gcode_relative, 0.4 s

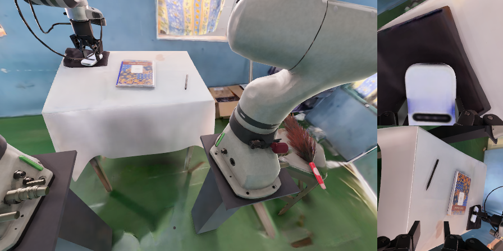R 530 -454 253, -13 73 -67, -12 66 74, 35. L 636 202 17, 0 0 -100, -43 -90 0, 62. Camera -244 -28 445, 64 -25 -73, -24 -96 12

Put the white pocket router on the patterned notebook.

T1 G91 G1 X0.0 Y0.0 Z0.0 A0.0 B0.0 C0.0 S34.9
T2 G91 G1 X-20.6 Y-32.8 Z69.4 A0.0 B0.0 C0.0 S22.2
